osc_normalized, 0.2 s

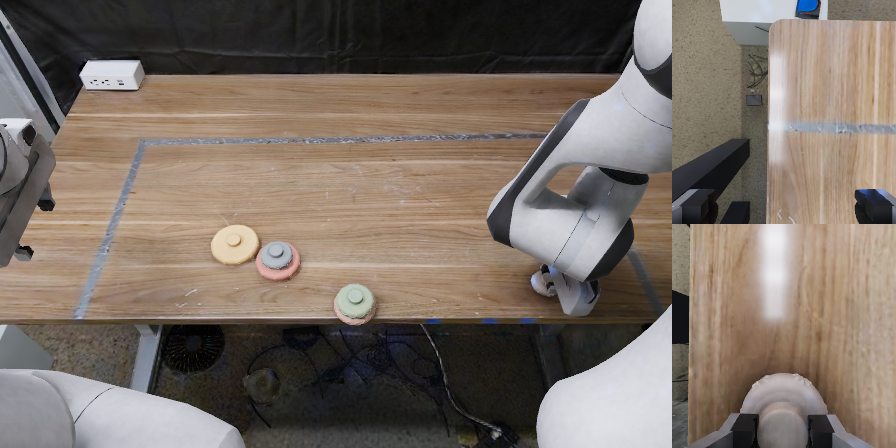R 362 -346 29, 0 0 -100, 100 0 0, 26. L 342 487 224, 0 0 -100, 100 0 0, 77. Camera -98 54 781, 62 -1 -79, -2 -100 0

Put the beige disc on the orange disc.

[-0.006, 0.007, 0.020, 0.000, 0.000, 0.000, 1.00, 0.000, 0.000, 0.000, 0.000, 0.000, 0.000, -1.00]
